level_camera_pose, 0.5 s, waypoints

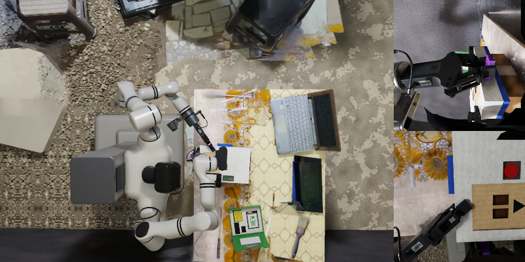R -27 1908 -162, -15 99 1, -6 0 -100, 17. L 54 1917 -128, 58 0 -82, 0 100 1, 35. Camera 1998, -1 100 -3, 100 1 0
R493977210485599501494500400017 L513979218558500418500600501035

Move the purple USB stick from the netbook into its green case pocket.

R490977210485599501494500400004 L513979218558500418500600500021
